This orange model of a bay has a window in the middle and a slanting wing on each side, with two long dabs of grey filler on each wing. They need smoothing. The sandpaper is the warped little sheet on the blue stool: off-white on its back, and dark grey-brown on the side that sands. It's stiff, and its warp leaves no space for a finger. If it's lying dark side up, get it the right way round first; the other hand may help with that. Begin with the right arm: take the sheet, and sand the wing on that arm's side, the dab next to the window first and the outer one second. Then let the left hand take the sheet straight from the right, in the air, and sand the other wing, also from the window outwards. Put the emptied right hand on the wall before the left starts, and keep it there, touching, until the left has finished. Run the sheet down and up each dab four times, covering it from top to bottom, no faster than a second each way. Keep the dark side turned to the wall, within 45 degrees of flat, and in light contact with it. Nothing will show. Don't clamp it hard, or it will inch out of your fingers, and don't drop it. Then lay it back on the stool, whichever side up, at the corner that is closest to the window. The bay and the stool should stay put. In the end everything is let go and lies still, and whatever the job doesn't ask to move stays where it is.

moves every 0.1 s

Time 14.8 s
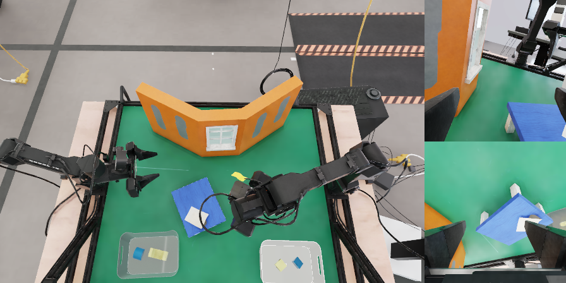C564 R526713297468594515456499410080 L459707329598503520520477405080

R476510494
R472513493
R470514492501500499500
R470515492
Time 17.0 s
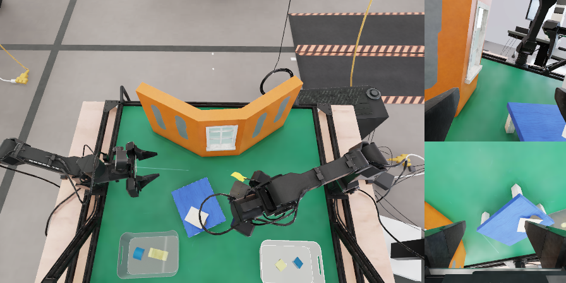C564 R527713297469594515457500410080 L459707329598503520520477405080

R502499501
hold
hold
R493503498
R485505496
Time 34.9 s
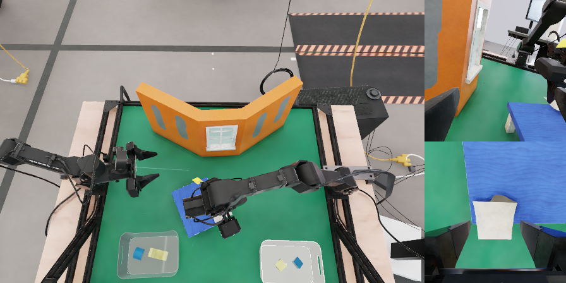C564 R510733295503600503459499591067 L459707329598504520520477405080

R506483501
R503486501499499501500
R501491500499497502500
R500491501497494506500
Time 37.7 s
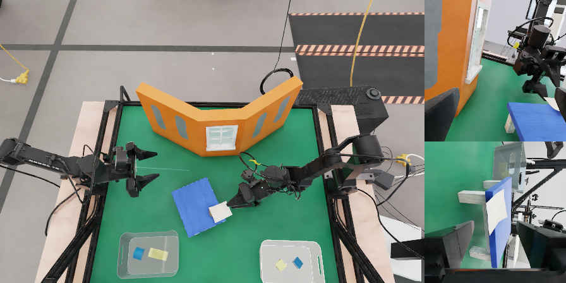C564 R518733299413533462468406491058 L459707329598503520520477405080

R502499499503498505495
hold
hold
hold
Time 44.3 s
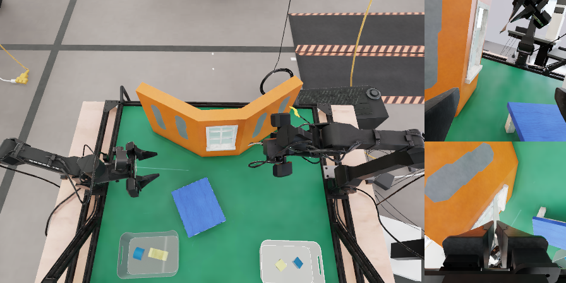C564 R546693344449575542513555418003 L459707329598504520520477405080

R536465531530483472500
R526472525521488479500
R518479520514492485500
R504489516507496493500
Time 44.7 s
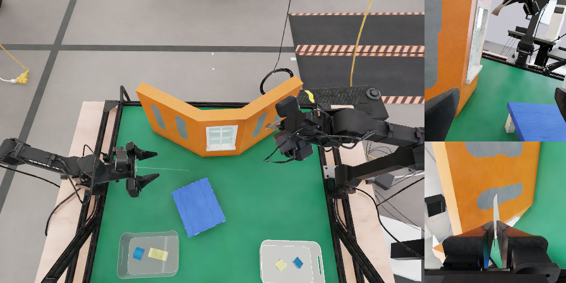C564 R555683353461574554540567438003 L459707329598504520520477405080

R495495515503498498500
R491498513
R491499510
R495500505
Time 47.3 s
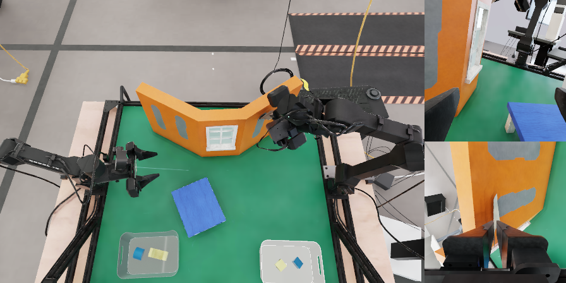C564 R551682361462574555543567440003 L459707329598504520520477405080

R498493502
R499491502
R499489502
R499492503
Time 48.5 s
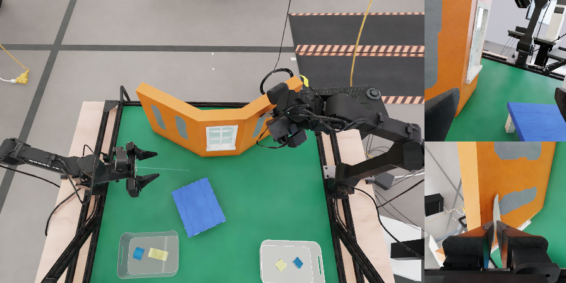C564 R550679361462575554544566439003 L459707329598503520520477405080

R500508500498501500500
R500522501
R499535501
R498542501
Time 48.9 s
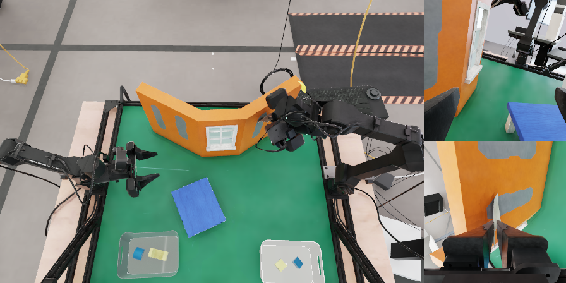C564 R550686361461575553543566438003 L459707329598503520520477405080

R498542501
R499542502
R500543502
R499543501
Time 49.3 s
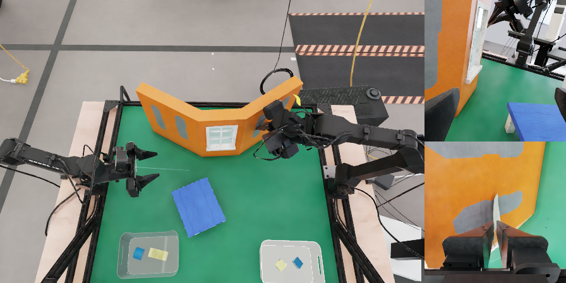C564 R550702361460574554542567439003 L459707329598503520520477405080

R500542501
R500542502
R500542502
R500542503
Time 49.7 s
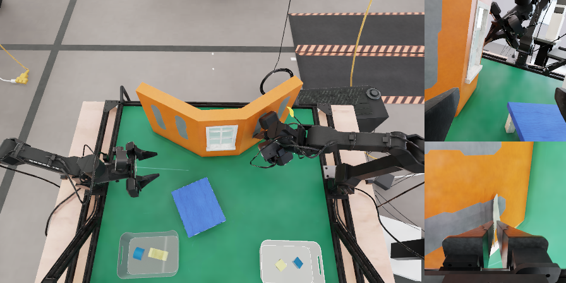C564 R549718361459574553542567439003 L459707329598504520520477405080

R500542503
R501533503
R501523503501501499505
R500511503
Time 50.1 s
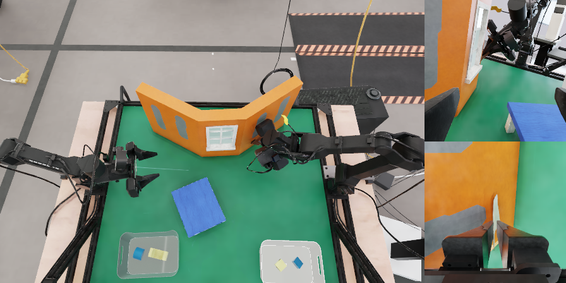C564 R549730361461575553543566438004 L459707329598504520520477405080

R501504502
R501501502
R501501502
R501500502
R501501502
R501500502
hold
R501494502501501501500
R501486502503501502500
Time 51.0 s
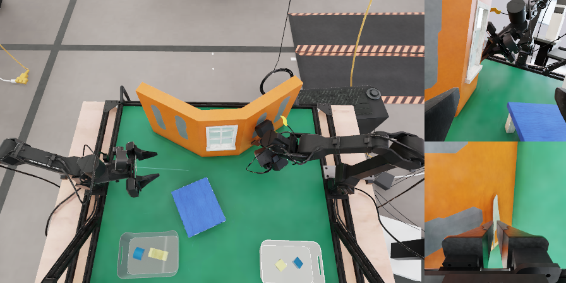C564 R549730361462575554543566439004 L459707329598504520520477405080

R501471502
R500460501
R500454501
R501454501
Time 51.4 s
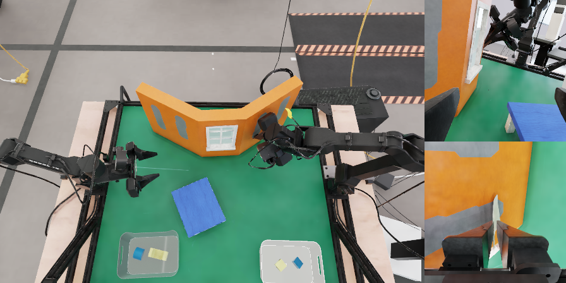C564 R550718361462574555543567439004 L459707329598504520520477405080

R501454501
R500454501
R500455501
R501454501
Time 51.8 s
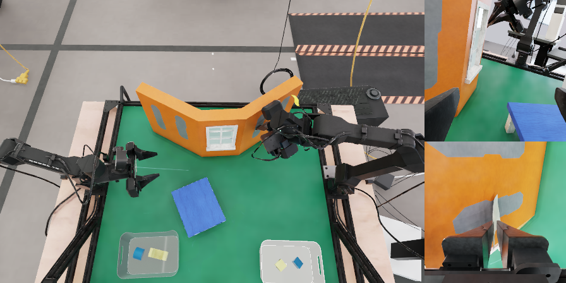C564 R550698361461574555543567440004 L459707329598503520520477405080

R501455501
R501455501
R501460501
R501466501
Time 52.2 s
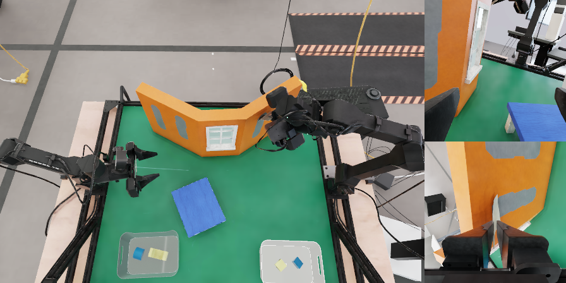C564 R550682361461574555542568440004 L459707329598503520520477405080

R500484501499500499500
R500498500498500498500
R499518500
R499532500
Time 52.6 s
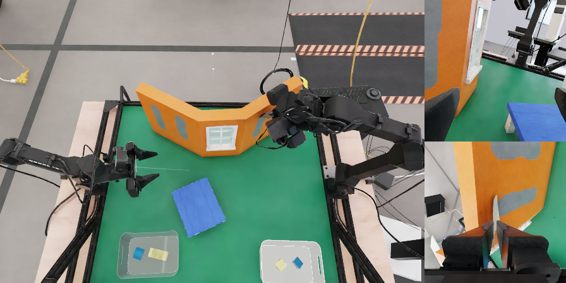C564 R550683361462575554543566439004 L459707329598503520520477405080

R499542500
R499544500
R499545501
R499544501
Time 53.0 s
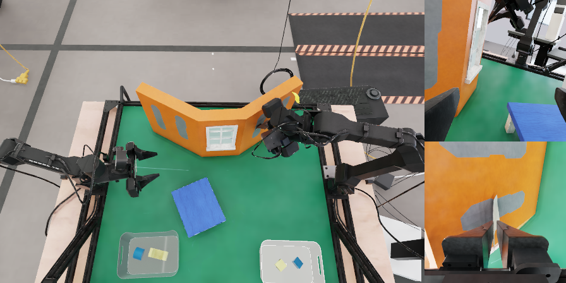C564 R550698361462575554543566439004 L459707329598503520520477405080

R499543501
R500544501
R500545501
R499545501
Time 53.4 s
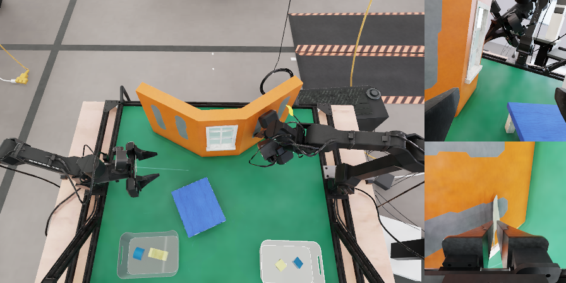C564 R550715361462575554543566439004 L459707329598503520520477405080

R499544500
R500542501
R500526502
R500513502
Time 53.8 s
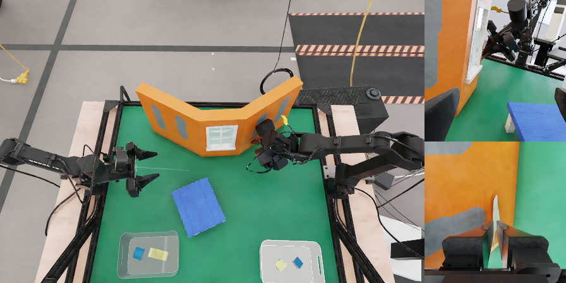C564 R549730361462575554543566438004 L459707329598504520520477405080

R500493502501500501500
R501479502502500502500
R500465501
R500457500
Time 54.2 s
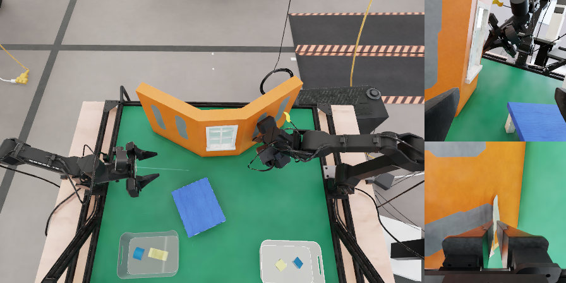C564 R550722361462575554543567439004 L459707329598504520520477405080

R500454501
R500453502
R501453501
R501454501
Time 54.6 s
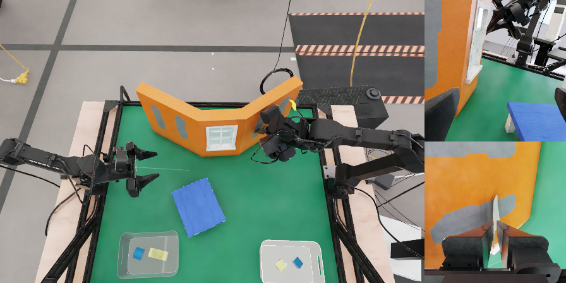C564 R550705361461575554543567439004 L459707329598504520520477405080

R501454501
R501454501
R501454501
R501455502
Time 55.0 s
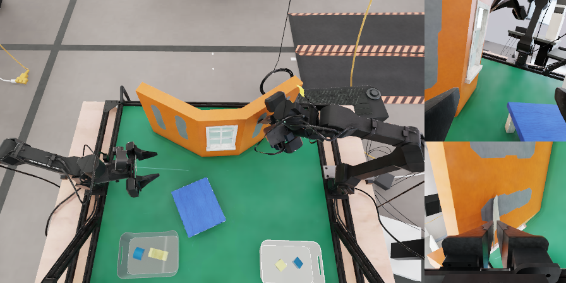C564 R550687361461574555543567439004 L459707329598504520520477405080

R500465502
R500475502
R499487501
R500495501
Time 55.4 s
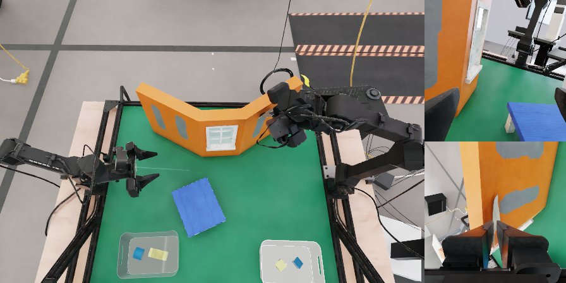C564 R550679361461574555542567439004 L459707329598504520520477405080

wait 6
R500506500499501499500
R500513499498500498500
R500528499
R499541499
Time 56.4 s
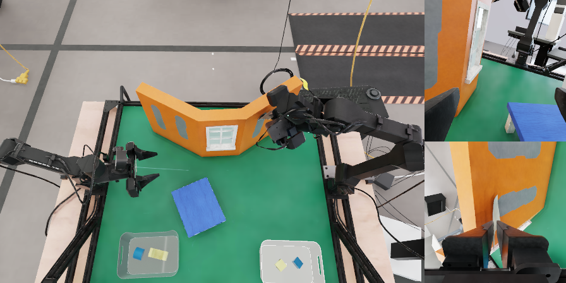C564 R550684361461574554542567439004 L459707329598503520520477405080

R499547500
R499546500
R500546500
R500547500
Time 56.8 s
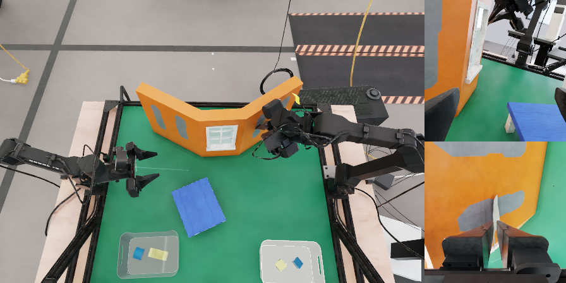C564 R549699361461574554542567439004 L459707329598504520520477405080

R499547500
R500547501
R500546501
R501547501
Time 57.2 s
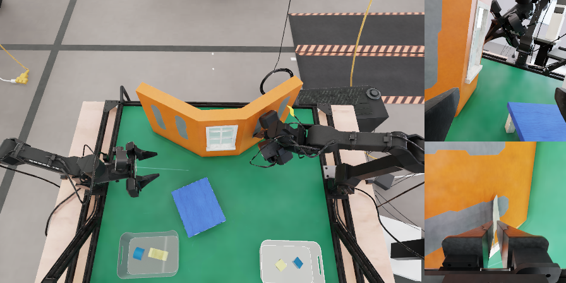C564 R549717361459573554541568439004 L459707329598504520520477405080

R501542501
R502541501
R502525501
R502511502501501500500
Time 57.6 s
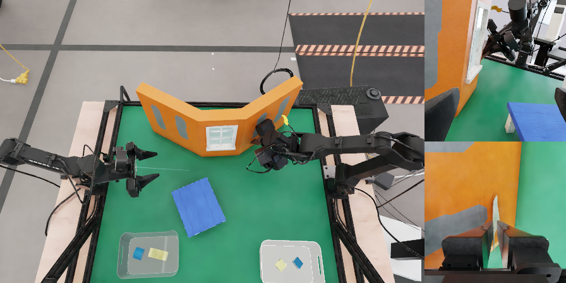C564 R549729361460574554542567439004 L459707329598504520520477405080

R501491502
R502476501501501500500
R502464500
R502458500
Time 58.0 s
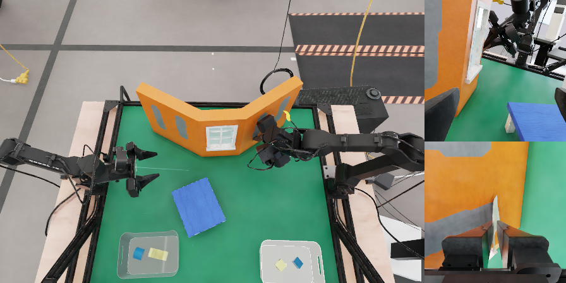C564 R549720361462574555543567439004 L459707329598504520520477405080

R501457500
R501457500
R501457499
R502457499
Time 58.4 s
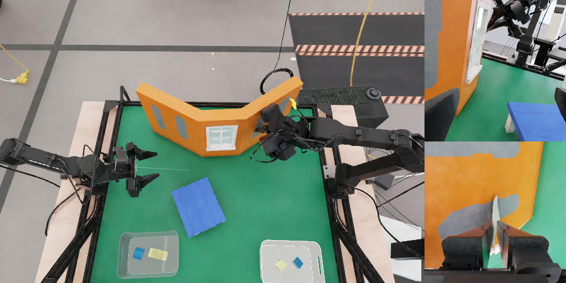C564 R549703361462574555543567439004 L459707329598504520520477405080

R501458499
R501458500
R501459500
R502459500
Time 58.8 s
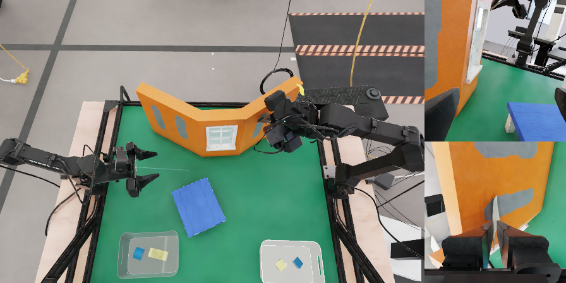C564 R550686361461574555542567439004 L459707329598504520520477405080

R501469501
R500479501
R500498499499500499500
R500510499498500498500
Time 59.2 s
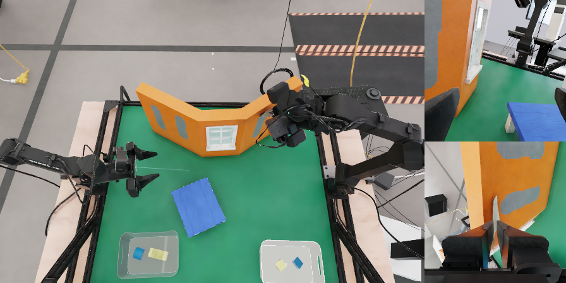C564 R550679362461574555542568439004 L459707329598504520520477405080

R500529499
R500540499
R499546499
R499546499
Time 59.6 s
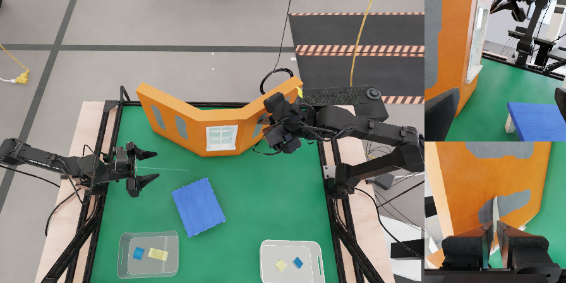C564 R550693361462575555542567439004 L459707329598504520520477405080

R499546499
R500544500
R500545500
R500545500
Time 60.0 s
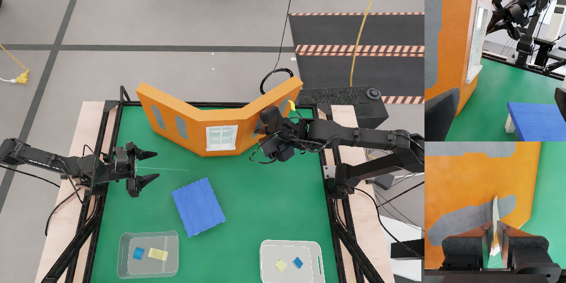C564 R549708361462575555542567439004 L459707329598504520520477405080

R500546499
R500546500
R500542500
R501539500
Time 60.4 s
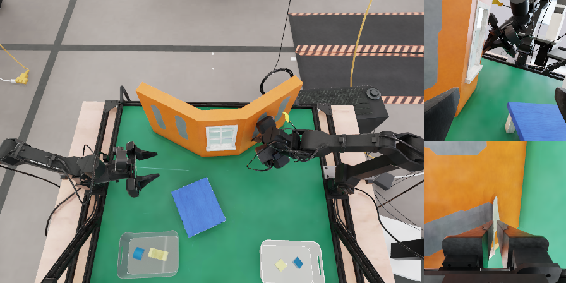C564 R549726361462575554543567439004 L459707329598504520520477405080

R501524501
R501511501500500500500
R501490501501500501500
R502477500
